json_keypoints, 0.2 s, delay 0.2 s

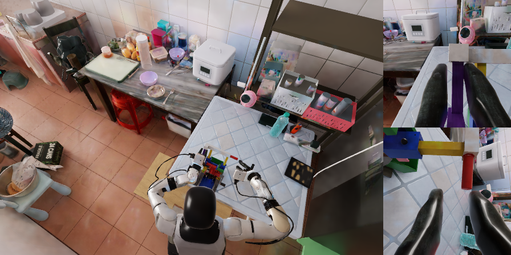R 330 -202 211, 80 43 -42, 53 -18 83, 26. L 394 -9 224, 93 -36 0, -36 -93 -4, 17. Camera -139 36 1199, 57 3 -82, 8 -100 2
{"right": {"points": [233.9, -253.4, 261.4, 318.2, -198.0, 192.5, 342.3, -206.4, 230.2]}, "left": {"points": [281.7, 34.3, 223.5, 387.2, -25.9, 223.0, 400.4, 8.7, 224.6]}}

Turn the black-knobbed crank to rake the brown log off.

{"right": {"points": [209.3, -252.6, 249.3, 286.6, -186.5, 179.8, 317.8, -199.6, 224.7]}, "left": {"points": [282.5, 32.7, 239.5, 385.7, -26.8, 216.0, 399.1, 7.1, 217.4]}}
